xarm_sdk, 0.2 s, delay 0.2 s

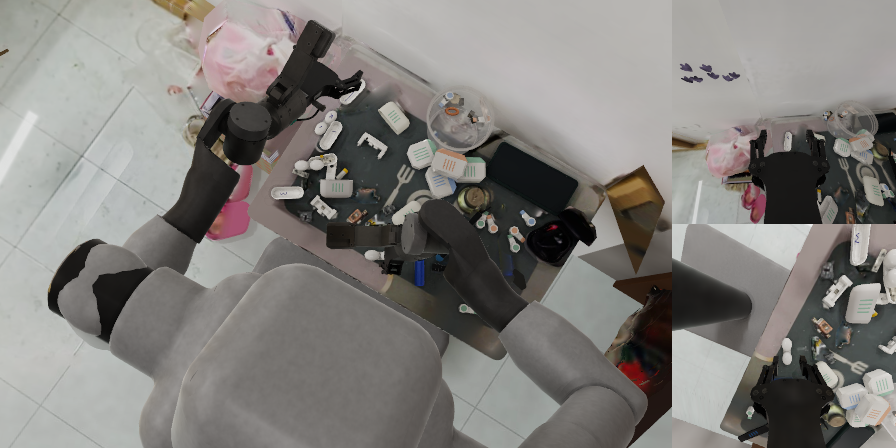R 240 -5 40, -8 18 -98, 90 45 0, 38. L 472 218 169, 82 -15 -56, -16 -99 4, 72. Camera 81 12 1268, 13 7 -99, 48 -88 0
right.set_servo_cartesian([240.1, -4.8, 40.3, 179.8, -11.3, 116.5])
right.set_gripper_position(450)
left.set_servo_cartesian([472.0, 217.9, 169.3, 175.8, -56.0, -5.4])
left.set_gripper_position(850)

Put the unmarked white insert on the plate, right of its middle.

right.set_servo_cartesian([238.3, -1.9, 29.9, 180.0, -10.9, 117.0])
right.set_gripper_position(437)
